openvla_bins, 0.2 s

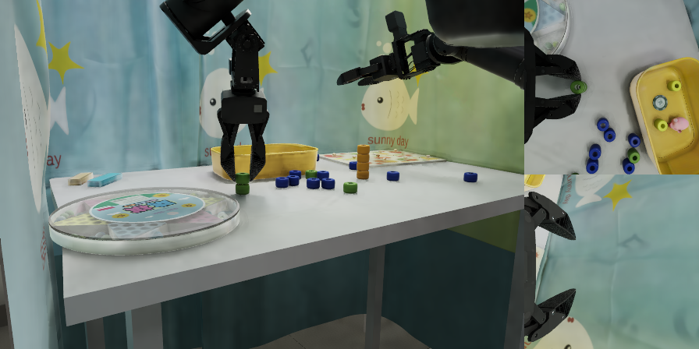R 247 -264 1226, -61 15 78, 77 -12 63, 92. L -38 2 808, -3 90 43, 99 -2 10, 26. Camera 194, 0 -98 -19

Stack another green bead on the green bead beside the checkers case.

128 128 128 128 128 128 255 128 129 128 128 128 128 48
